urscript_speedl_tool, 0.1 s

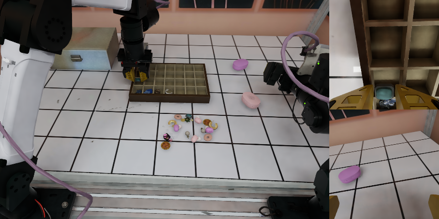R 358 367 501, 14 22 96, 98 11 -17, 93. L -89 425 547, 0 100 -1, 100 0 -4, 18. Camera 468, 0 72 69, 100 1 0

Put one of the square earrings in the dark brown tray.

speedl(in_tool([0.000, 0.000, 0.000, 0.00, 0.00, 0.00]), a=5) # right
rq_move(0) # right
speedl(in_tool([0.003, -0.003, -0.006, 0.00, 0.00, 0.00]), a=5) # left
rq_move(166) # left
